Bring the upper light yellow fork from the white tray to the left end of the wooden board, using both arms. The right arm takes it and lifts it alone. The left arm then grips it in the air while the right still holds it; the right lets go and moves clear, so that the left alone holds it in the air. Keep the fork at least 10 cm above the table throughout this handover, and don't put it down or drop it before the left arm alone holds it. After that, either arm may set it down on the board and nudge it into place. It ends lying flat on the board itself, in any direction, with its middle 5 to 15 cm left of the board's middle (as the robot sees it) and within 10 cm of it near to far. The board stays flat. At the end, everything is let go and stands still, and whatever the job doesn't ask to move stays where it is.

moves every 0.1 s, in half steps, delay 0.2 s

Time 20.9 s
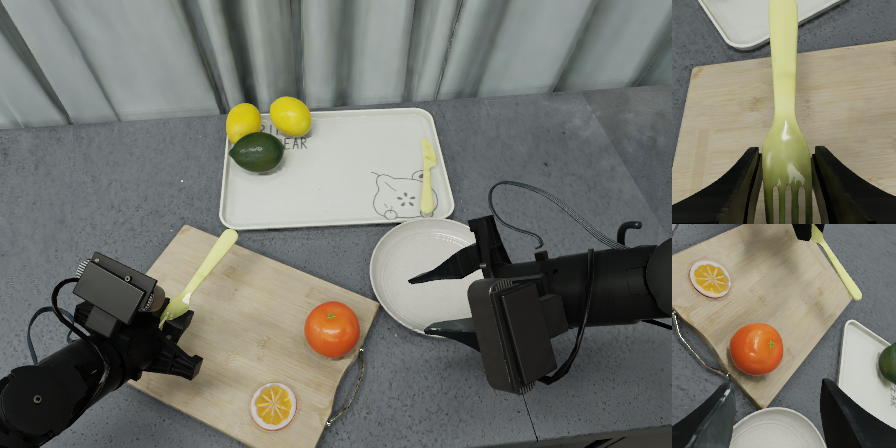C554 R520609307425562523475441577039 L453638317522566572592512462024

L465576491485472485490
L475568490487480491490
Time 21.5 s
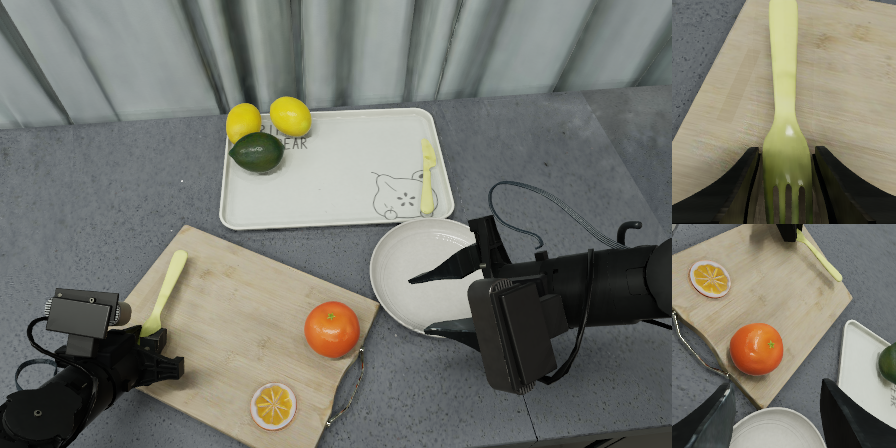C554 R520609307425562523475441577039 L443651316510569572599501484024

L508530495492504497490
L511524493492506497490
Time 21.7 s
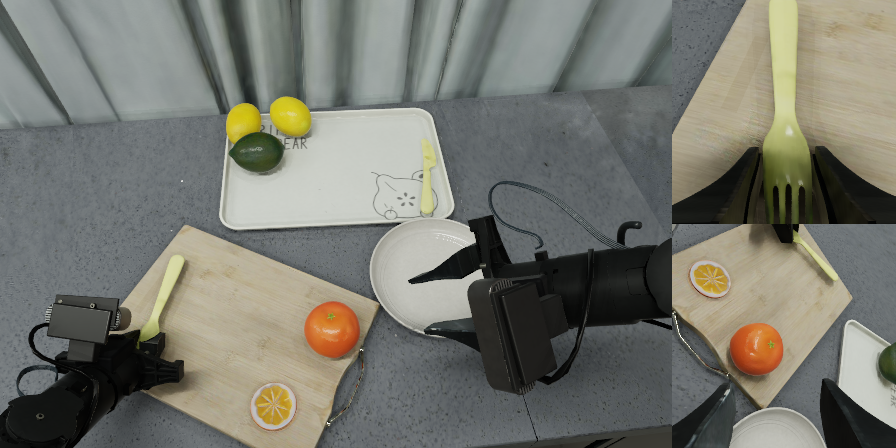C554 R520609307425562523475441577039 L442653316508569572599502487024

L513520491492506497490
L513520491492506497490
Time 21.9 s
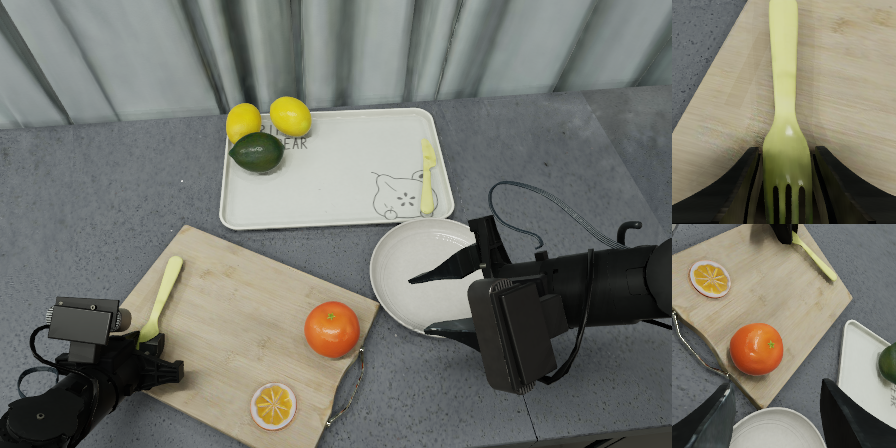C554 R520609307425562523475441577039 L442653316508569572599502487024

L513520491492506495490
L515520491492506495490
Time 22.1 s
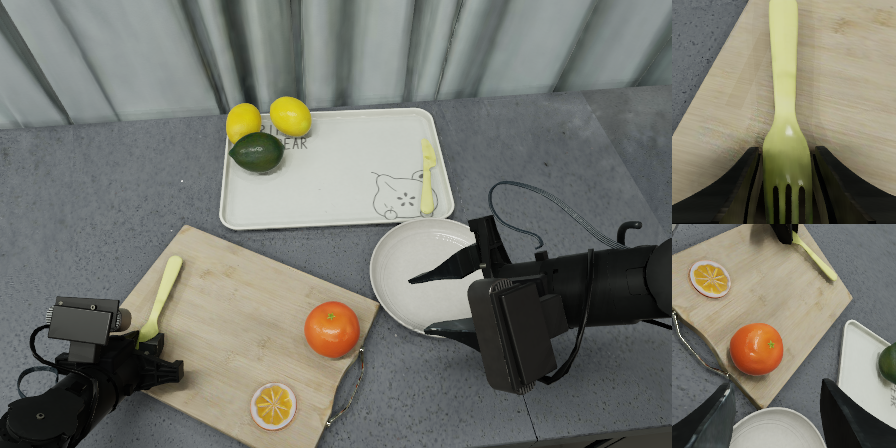C554 R520609307425562523475441577039 L442653317508568572599503487024

L515518491492506495490
L513518491492506495490
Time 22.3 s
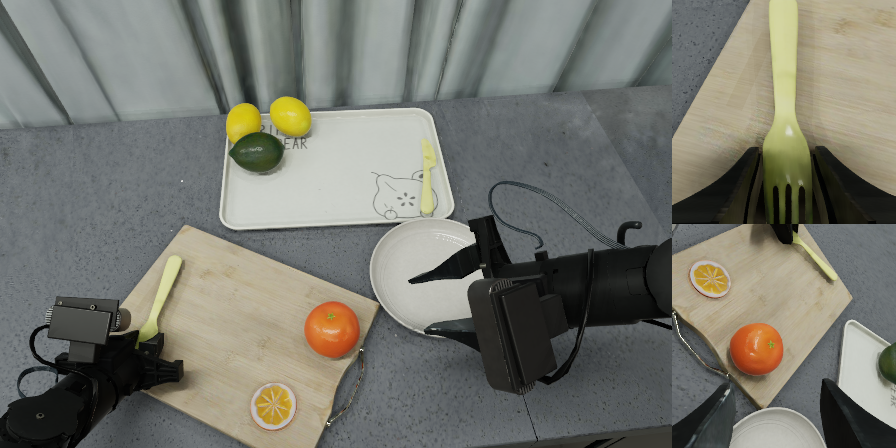C554 R520609307425562523475441577039 L442653317508568573599503486024

L513516491492504495490
L511516491492504497490
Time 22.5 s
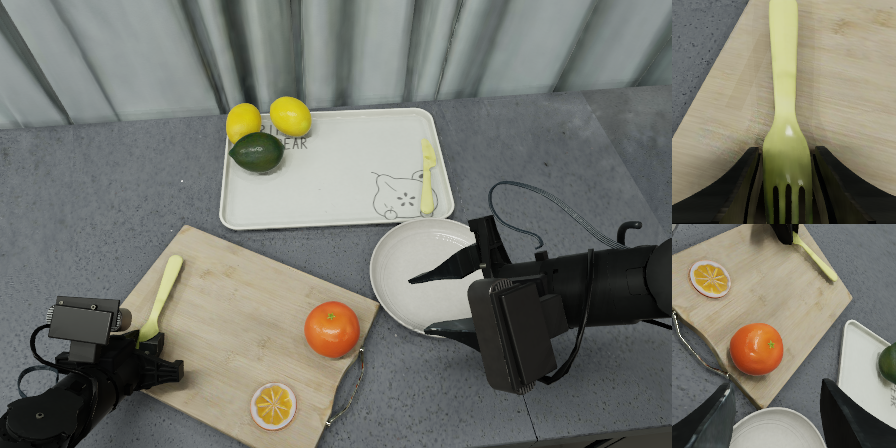C554 R520609307425562523475441577039 L442653317508568573599503486024

L506508497496502498521
L500500500500502500521
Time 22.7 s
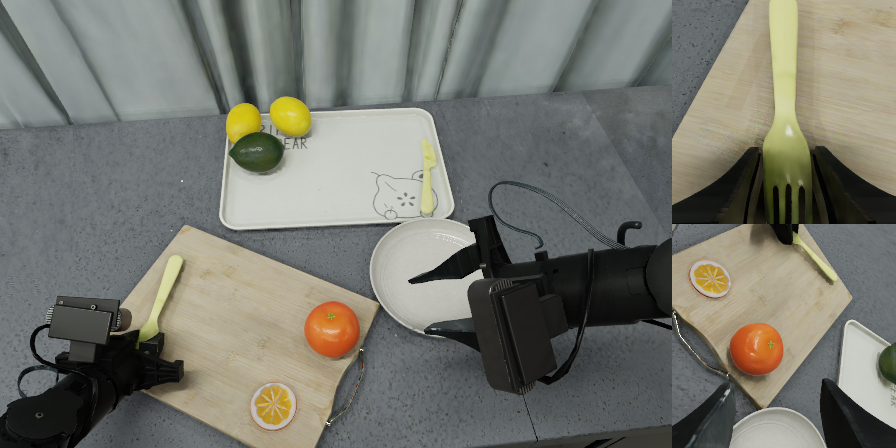C554 R520609307425562523475441577039 L442653317508568573599502487024

L500496500500502500518
L498490500
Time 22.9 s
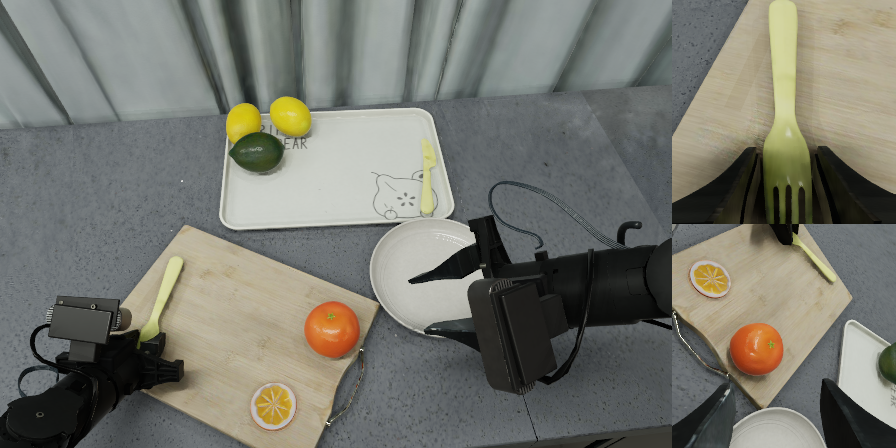C554 R520609307425562523475441577039 L443653317510569572599502485042

L500466496506502499500
L499444492512504495500
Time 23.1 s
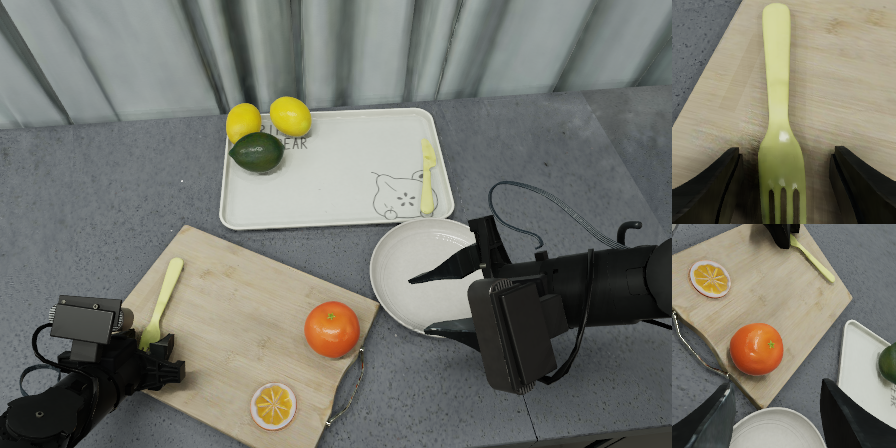C554 R520609307425562523475441577039 L443653317510569572599502485044

L500416482514508495500
L498394478514510497500
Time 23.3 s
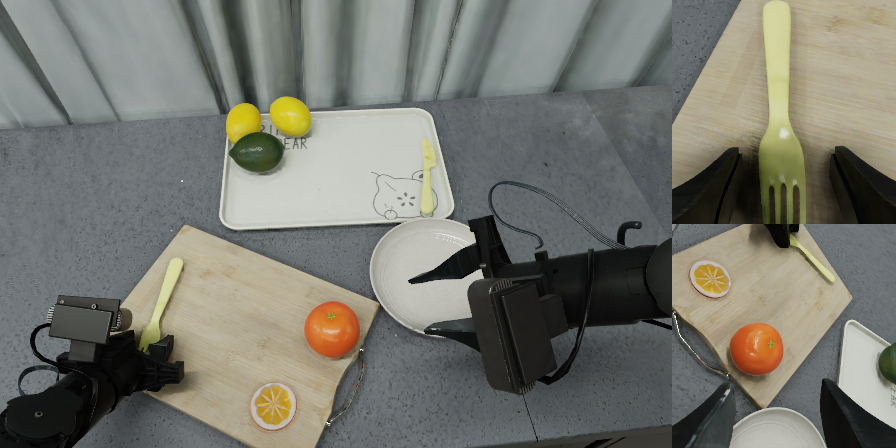C554 R520609307425562523475441577039 L443652315511569572599500485044

L498404478508508499500
L498424480502504500500
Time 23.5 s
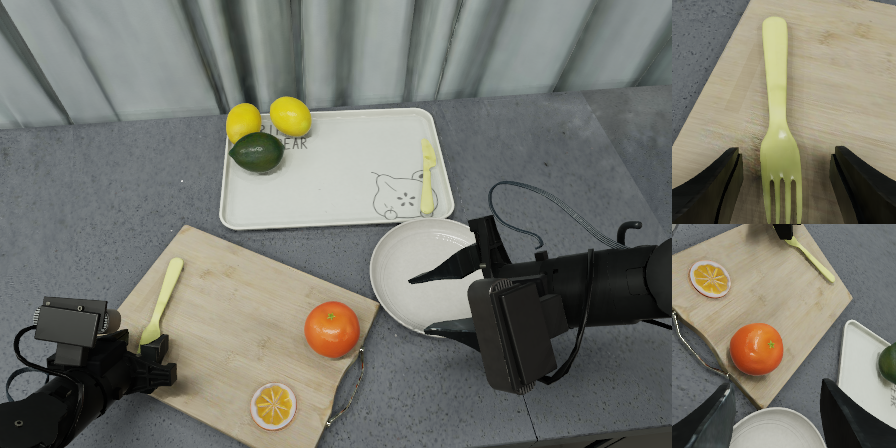C554 R520609307425562523475441577039 L443647314513567573599499483044

L499452488
L498468496
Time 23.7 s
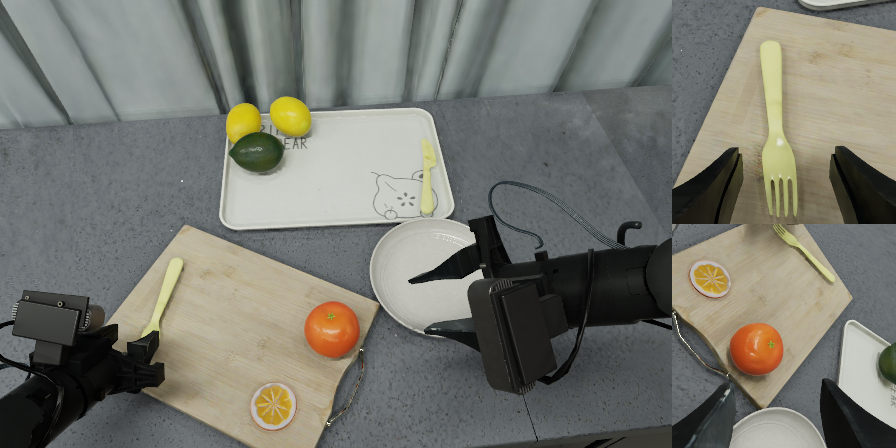C554 R520609307425562523475441577039 L442640312516566574598499480044

L496476502506498501500
L495476506508496501500
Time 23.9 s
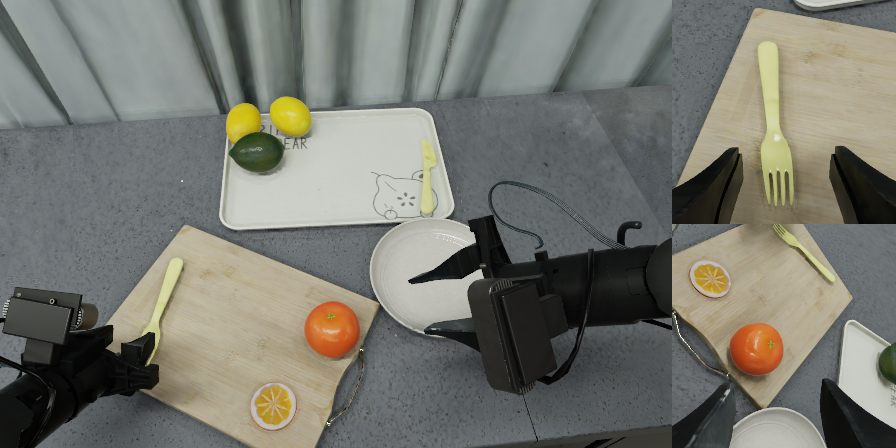C554 R520609307425562523475441577039 L443638310516567572598498479044

L497474508508498501500
L495474510508496501500
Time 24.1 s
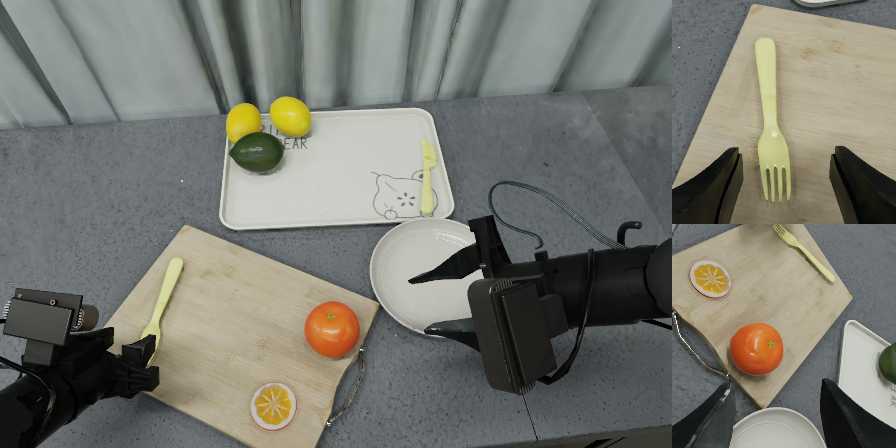C554 R520609307425562523475441577039 L443638310517568571598498479044

L495480508508498501500
L497488506
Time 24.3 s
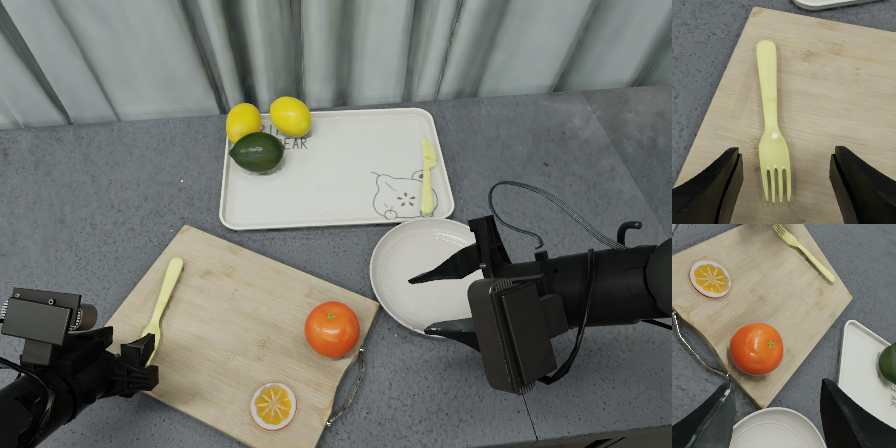C554 R520609307425562523475441577039 L443637310516567572598498479044

L498494504
L498496504
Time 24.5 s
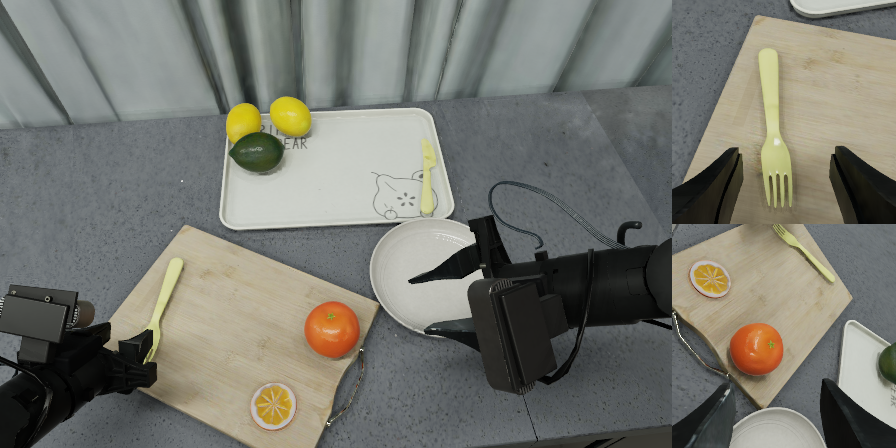C554 R520609307425562523475441577039 L443636311516566573598499480044

L498496502
hold
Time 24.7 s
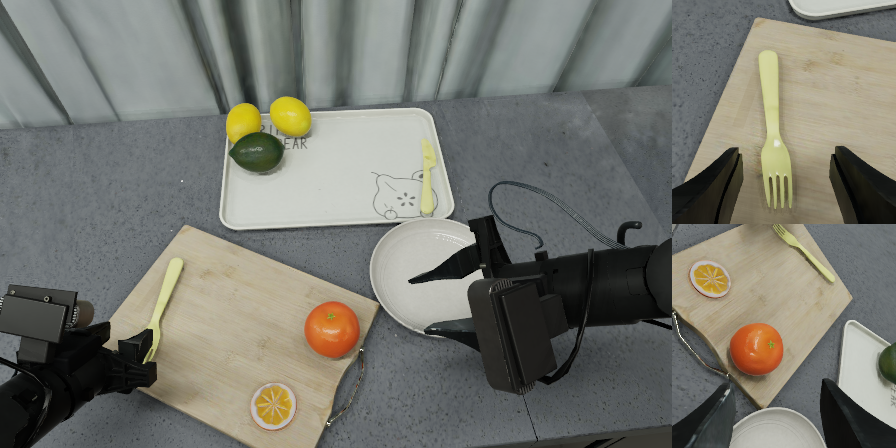C554 R520609307425562523475441577039 L443636311516566573598499480044

hold
hold
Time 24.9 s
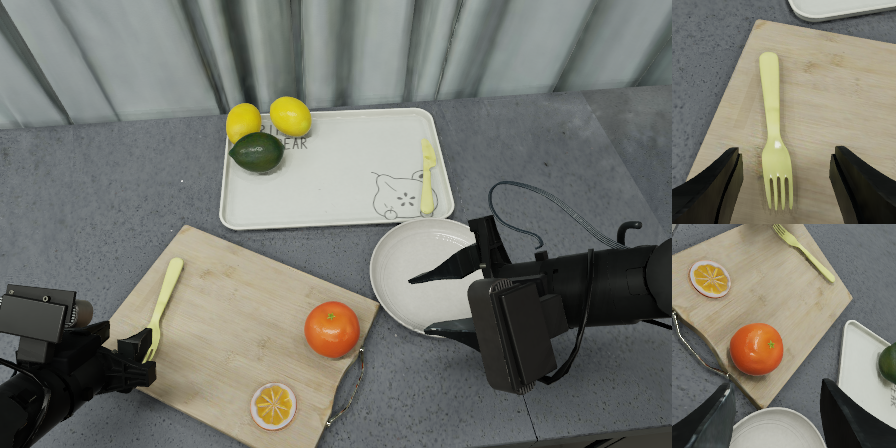C554 R520609307425562523475441577039 L443635311516565574598499480044

hold
hold
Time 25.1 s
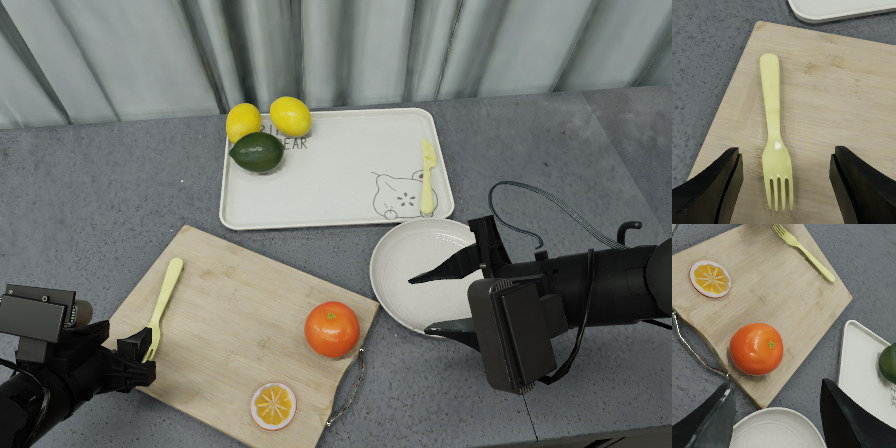C554 R520609307425562523475441577039 L442635311516565574598499480044

hold
hold
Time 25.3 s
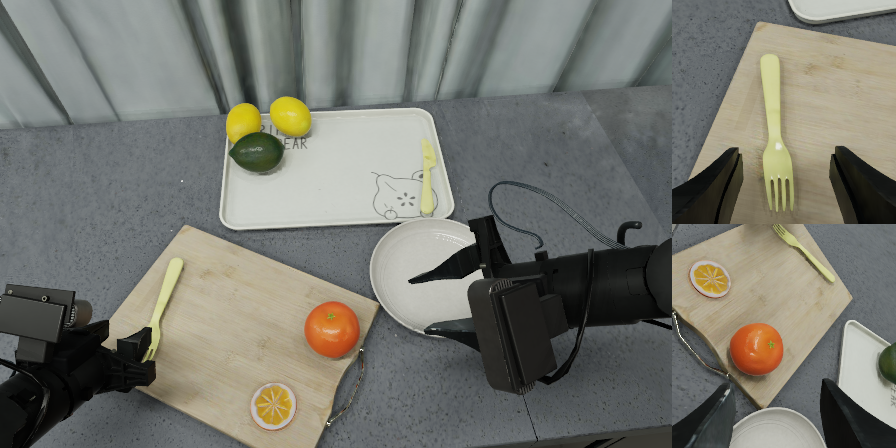C554 R520609307425562523475441577039 L442635311516565574598499480044

hold
hold
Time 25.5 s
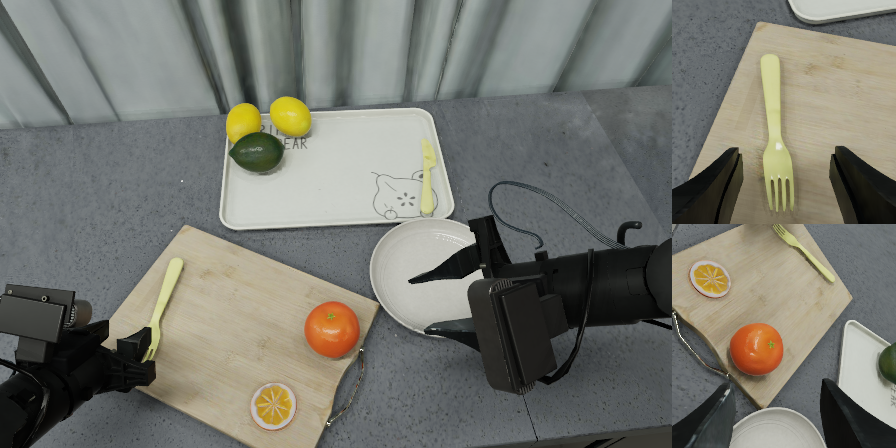C554 R520609307425562523475441577039 L442635311516565574598499480044

hold
hold
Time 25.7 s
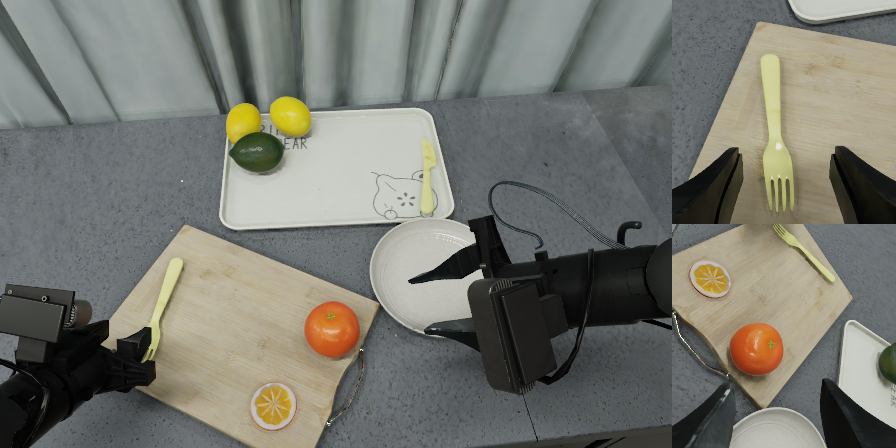C554 R520609307425562523475441577039 L442635311516565574598499480044

hold
hold
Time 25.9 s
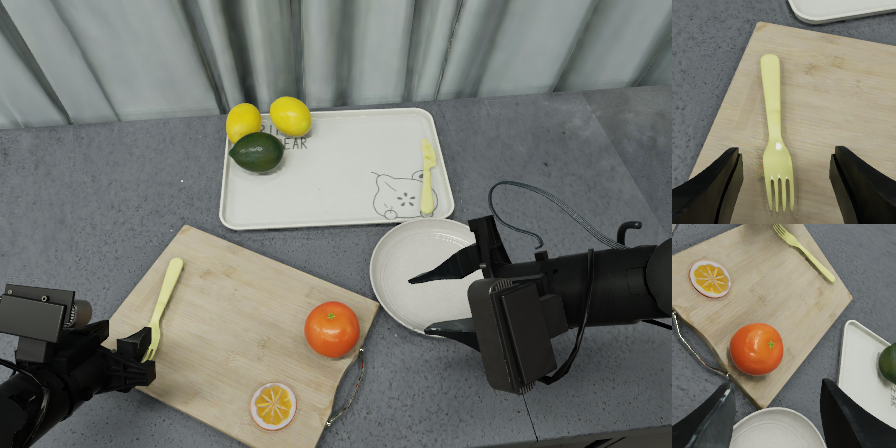C554 R520609307425562523475441577039 L442635311516565574598499480044

hold
hold
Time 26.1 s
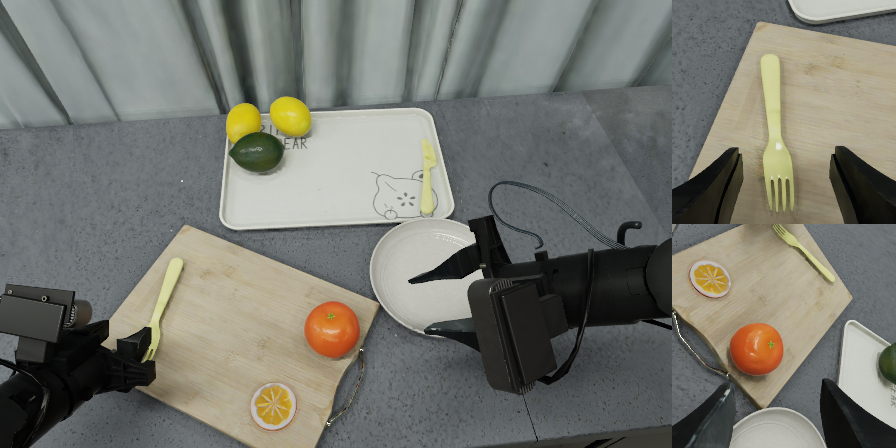C554 R520609307425562523475441577039 L442635311516565574598499480044

done
